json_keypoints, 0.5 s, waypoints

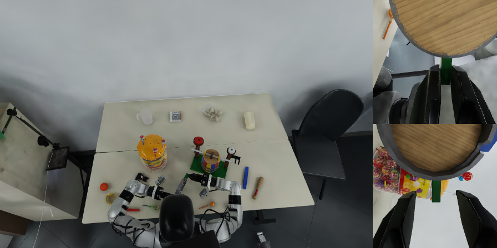R 268 -53 148, 29 96 1, -20 5 98, 38. L 171 30 124, -30 -96 -1, -20 5 98, 9. Camera -106 -13 1159, 57 -3 -82, -5 -100 0
{"right": {"points": [233.3, -167.8, 146.4, 273.5, -54.1, 119.4, 261.9, -51.5, 176.6]}, "left": {"points": [206.5, 144.7, 125.8, 168.1, 30.8, 138.2, 173.8, 29.5, 110.0]}}

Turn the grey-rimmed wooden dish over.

{"right": {"points": [235.5, -157.8, 145.9, 272.0, -43.2, 138.8, 268.1, -42.5, 158.4]}, "left": {"points": [206.5, 144.7, 125.5, 168.9, 30.6, 133.8, 172.9, 29.7, 114.2]}}
